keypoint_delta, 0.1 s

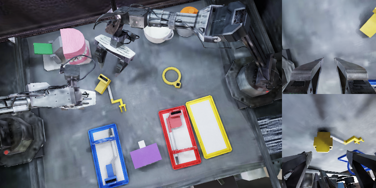R -123 804 297, -25 82 -52, 83 -10 -54, 61. L -249 810 169, -23 96 15, 97 22 7, 21. Camera 887, 0 97 24, 100 1 0

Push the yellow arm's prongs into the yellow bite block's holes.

R491509502493498502497495492 L494502507524502492515508485
